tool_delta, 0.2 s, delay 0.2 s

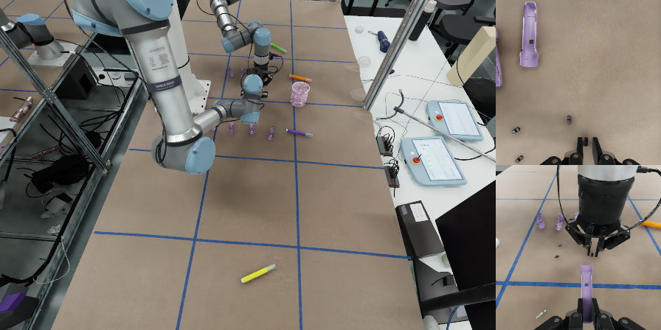R 41 921 1057, 5 77 64, 100 0 -8, 16. L 75 986 1200, 0 100 0, 96 0 -28, 17. Camera 1005, 1 83 56, 100 -1 0

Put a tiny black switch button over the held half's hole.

R500500500500500500485 L500499506500500500483
